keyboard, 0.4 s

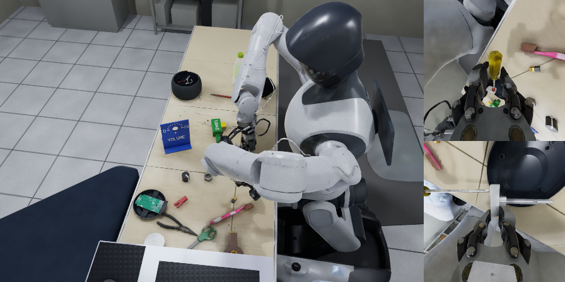R 169 1043 826, 14 95 -28, -26 31 92, 17. L 167 1009 657, 57 81 16, -70 58 -42, 22. Camera 1122, 1 76 65, 100 -1 0

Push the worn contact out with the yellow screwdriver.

R> w1 x17 L> a3 f3 w7 x22
